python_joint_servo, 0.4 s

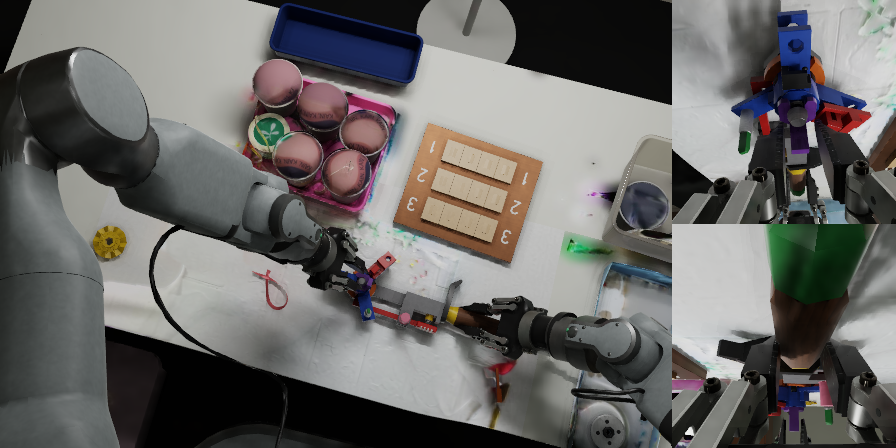R joints -25 44 -65 69 -153 -13 27, 335 -112 17, 4 71 -71, -100 5 0, 28. L joints -17 -68 121 -84 118 5 -6, 344 56 67, -3 -51 -86, 100 -6 0, 20. Camera 142 42 1317, 22 6 -97, 26 -97 0
right.servo_j([-0.440, 0.775, -1.130, 1.200, -2.663, -0.231, 0.465])
right.gripper.move(0.028)
left.servo_j([-0.303, -1.185, 2.113, -1.471, 2.058, 0.089, -0.112])
left.gripper.move(0.020)

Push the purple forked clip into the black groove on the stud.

right.gripper.move(0.043)
left.gripper.move(0.021)
